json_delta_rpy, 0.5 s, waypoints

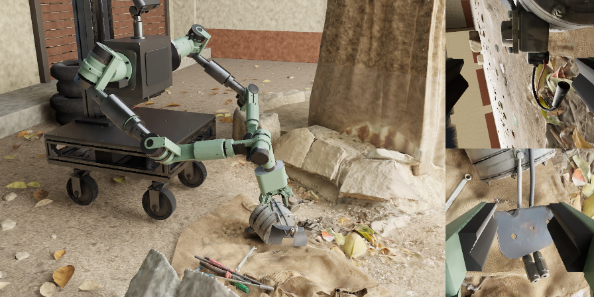R 638 -279 233, 9 44 -90, 85 43 29, 41. L 606 -26 186, 67 -65 -35, -21 29 -93, 75. Camera 941 -1674 962, -32 88 -34, 94 34 0

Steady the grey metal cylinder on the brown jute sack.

{"right": {"rotation": {"roll": -0.1, "pitch": -0.4, "yaw": -0.5}, "grip": 0.57}, "left": {"position": {"x": 6.0, "y": -10.6, "z": -6.0}, "rotation": {"roll": 0.2, "pitch": -0.4, "yaw": -2.6}}}
